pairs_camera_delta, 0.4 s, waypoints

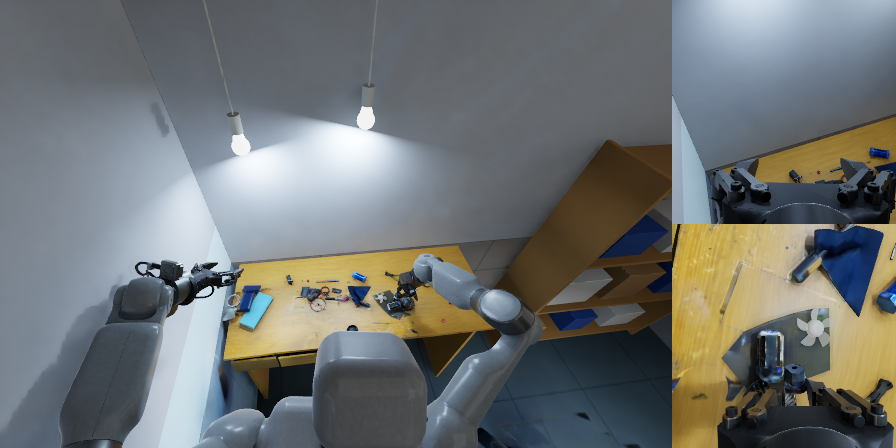R 288 320 1268, -14 54 83, -32 -82 48, 24. L -323 130 845, 23 -13 96, 96 18 -21, 89. Camera 1212, 1 -70 -71

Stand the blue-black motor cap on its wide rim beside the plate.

R: position x=+52 y=+63 z=-29 rotation rx=-6.5 ry=-8.0 rz=+23.4 grip=-3
